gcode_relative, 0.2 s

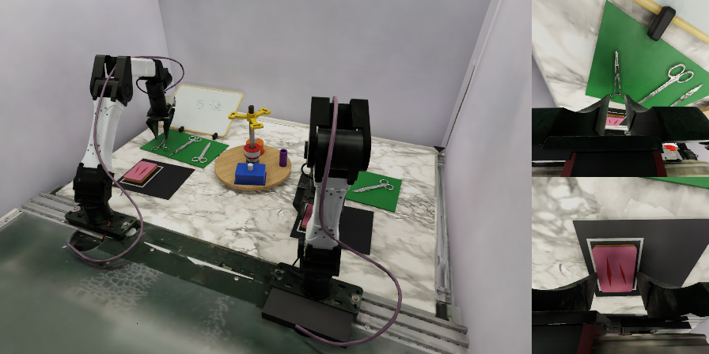R 231 -248 20, 29 1 -96, 6 -100 0, 81. L 429 407 42, 4 1 -100, 35 -94 0, 34. Camera -473 -370 673, 75 29 -59, 37 -93 0

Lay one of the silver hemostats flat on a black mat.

T1 G91 G1 X-8.5 Y-1.6 Z11.9 A-0.4 B1.7 C0.4 S81.2
T2 G91 G1 X-2.1 Y-0.6 Z-7.8 A-0.3 B0.7 C0.0 S33.6
